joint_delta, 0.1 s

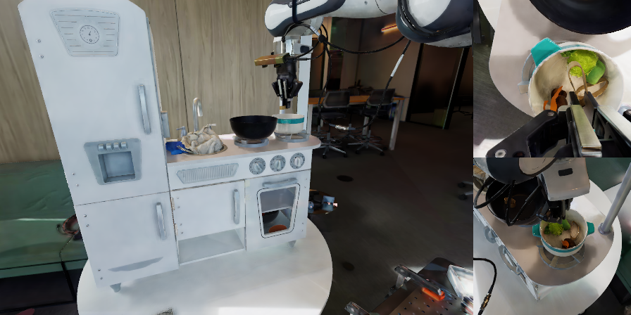R joints -6 24 4 -67 -5 91 80, 681 -57 363, 1 -6 -100, 99 11 0, 13. Camera -5 536 453, 83 -45 -31, -48 -87 -3

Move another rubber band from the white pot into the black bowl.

R503499495500496499498490
